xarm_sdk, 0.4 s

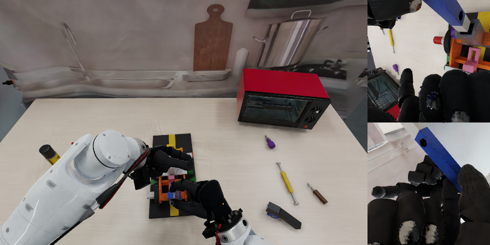R 300 25 208, -8 100 -1, -93 -8 -36, 10, tips 4 -145 188, 7 -163 181, -4 -127 90, 6 -125 86, 10 -127 69. L 371 -12 201, -40 -87 -29, 63 -4 -77, 59, tips -47 121 192, -38 192 188, -11 134 94, -1 132 79, 10 126 67. Camera 93 -15 699, 68 1 -73, 0 -100 -2
right.set_servo_cartesian([300.0, 24.9, 208.3, -91.3, 68.6, 3.3])
right.set_gripper_position(92)
right.move_thumb(3.5, -145.0, 187.8)
right.move_index(7.2, -163.1, 181.4)
right.move_middle(-3.8, -127.0, 90.3)
right.move_ring(6.4, -125.2, 85.7)
right.move_little(10.3, -126.8, 69.3)
left.set_servo_cartesian([371.0, -12.0, 200.8, -110.2, 34.5, 143.5])
left.set_gripper_position(553)
left.move_thumb(-46.7, 120.9, 191.7)
left.move_index(-37.9, 192.0, 188.2)
left.move_middle(-11.0, 133.8, 94.4)
left.move_ring(-1.4, 131.8, 79.4)
left.move_little(9.8, 125.8, 67.1)

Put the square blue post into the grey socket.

right.set_servo_cartesian([300.4, 25.3, 208.4, -91.7, 68.4, 3.1])
right.set_gripper_position(0)
right.move_thumb(3.3, -145.1, 187.8)
right.move_index(7.0, -163.4, 181.6)
right.move_middle(-3.8, -127.0, 90.2)
right.move_little(10.3, -126.7, 69.4)
left.set_servo_cartesian([366.8, -14.5, 203.8, -108.6, 33.1, 146.0])
left.set_gripper_position(573)
left.move_thumb(-46.2, 120.8, 191.9)
left.move_index(-37.4, 191.5, 188.2)
left.move_middle(-10.9, 133.8, 94.4)
